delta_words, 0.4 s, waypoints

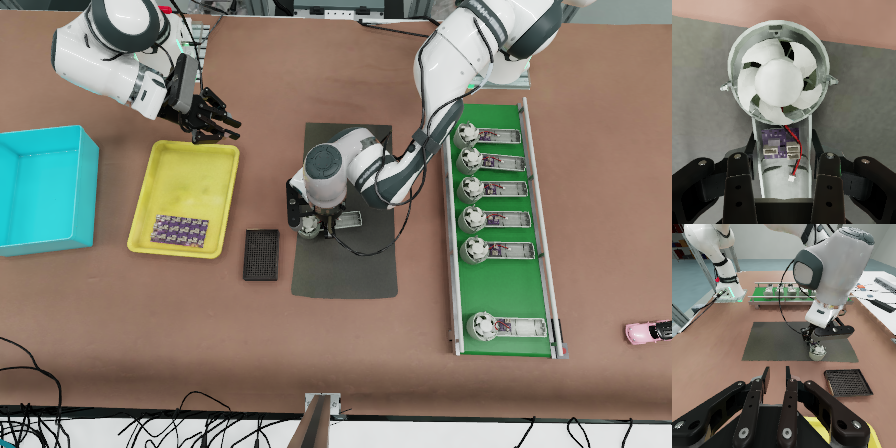R -228 802 502, 75 66 -3, -3 0 -100, 29. L -12 1012 348, 1 100 1, -8 -1 100, 43. Camera 1039, 1 95 32, 100 -1 0

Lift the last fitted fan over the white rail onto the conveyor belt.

R right 0 open 1 L right 7 up 68 near 3 tipaway 0 close 40
